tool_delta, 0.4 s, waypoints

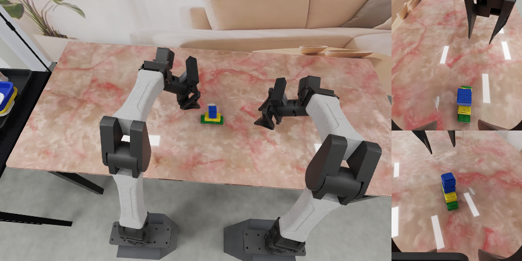R 251 679 416, -75 58 32, 37 -3 93, 63. L 9 644 467, 82 56 12, 9 8 -99, 62. Camera 787, 1 89 46, 100 -1 0

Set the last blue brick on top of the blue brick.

R499500501501500501499 L501504490501500500501
